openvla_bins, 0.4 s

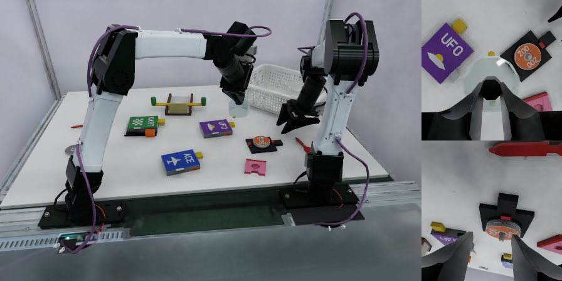R 246 -45 1037, -21 76 62, 16 65 -74, 45. L 90 -137 967, 35 22 91, 88 24 -40, 22. Camera 607, 0 -83 -56

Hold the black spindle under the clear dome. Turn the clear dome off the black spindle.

128 128 128 128 127 129 129 91 123 128 126 122 125 1
